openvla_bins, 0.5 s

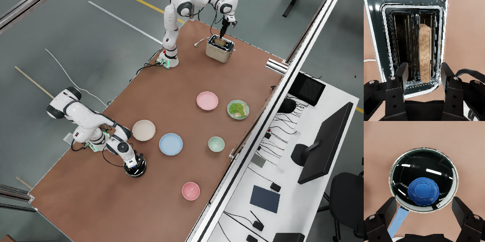R -366 312 1755, -2 43 90, -29 86 -42, 88. L 376 -802 2211, -17 65 74, -47 60 -64, 50. Camera 1895, 2 -43 -90

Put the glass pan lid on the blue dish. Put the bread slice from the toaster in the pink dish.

128 136 145 128 128 128 255 124 140 142 128 128 128 147
